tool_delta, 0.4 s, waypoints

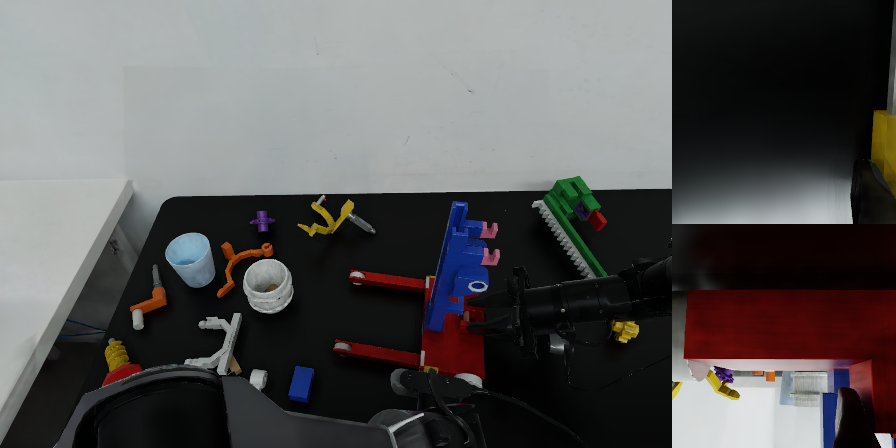R 192 579 333, -85 50 17, -20 0 -98, 36. L 90 611 143, 5 98 18, 98 -1 -19, 18. Camera 635, -3 73 68, 100 4 0

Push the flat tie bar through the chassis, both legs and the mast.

R500500500500500500464 L512503498499501500482
